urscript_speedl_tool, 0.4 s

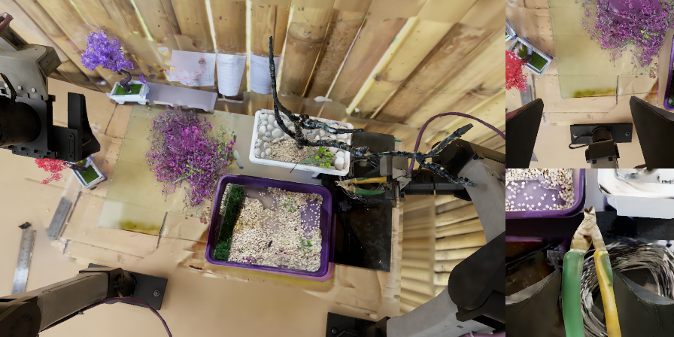R 286 685 152, -84 53 11, 13 0 99, 51. L -321 444 183, 10 87 48, 98 -1 -19, 87. Camera 763, -1 96 28, 100 1 0

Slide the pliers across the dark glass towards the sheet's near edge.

speedl(in_tool([-0.018, -0.106, 0.007, -0.54, 0.01, 0.34]), a=5) # right
rq_move(223) # right
speedl(in_tool([0.000, 0.000, 0.000, 0.00, 0.00, 0.00]), a=5) # left
rq_move(0) # left
